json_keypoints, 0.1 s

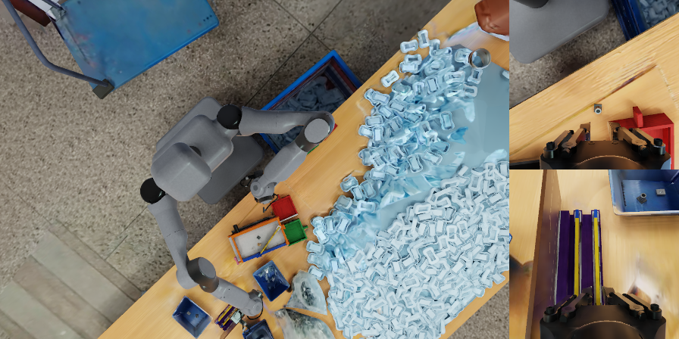R 618 -399 31, 4 -42 -91, -99 -10 0, 14. L 348 68 64, 23 -12 -97, 47 88 0, 23. Camera 153 167 2011, 3 -2 -100, 69 72 1
{"right": {"points": [612.9, -348.7, 140.3, 634.5, -397.4, 31.4, 600.8, -400.9, 31.5]}, "left": {"points": [320.4, 82.0, 179.3, 358.4, 86.6, 63.6, 338.2, 48.5, 63.5]}}

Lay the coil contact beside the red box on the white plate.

{"right": {"points": [613.0, -350.1, 140.5, 634.3, -399.1, 31.8, 600.9, -402.3, 31.9]}, "left": {"points": [312.6, 87.8, 169.8, 351.0, 92.0, 54.1, 329.5, 53.9, 53.9]}}
